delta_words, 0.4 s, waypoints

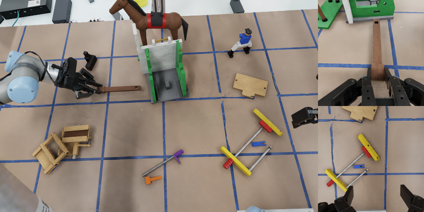R 404 582 189, 0 100 0, 100 0 2, 87. L -296 752 417, 70 71 4, 6 -1 -100, 26. Camera 791, -5 91 40, 100 5 0

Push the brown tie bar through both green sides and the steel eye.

R right 0 open 1 L left 12 tipaway 0 close 26
